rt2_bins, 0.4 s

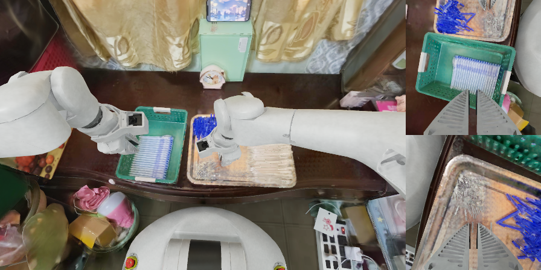R 499 -50 14, 0 0 -100, 93 37 1, 14. L 482 238 154, 16 -2 -99, -97 -16 -15, 15. Camera 241 -4 722, 46 5 -89, 6 -100 -2

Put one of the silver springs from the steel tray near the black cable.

0 128 128 128 128 127 128 248 128 128 128 128 128 128 224
